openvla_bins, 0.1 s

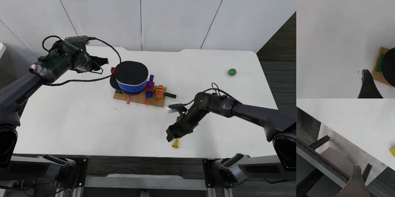R 112 162 637, -38 69 62, 80 -9 59, 54. L -240 -135 632, -10 -6 99, 98 -16 9, 37. Camera 765, 2 -44 -90

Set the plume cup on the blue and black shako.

129 131 127 132 122 117 141 128 128 128 128 128 128 94
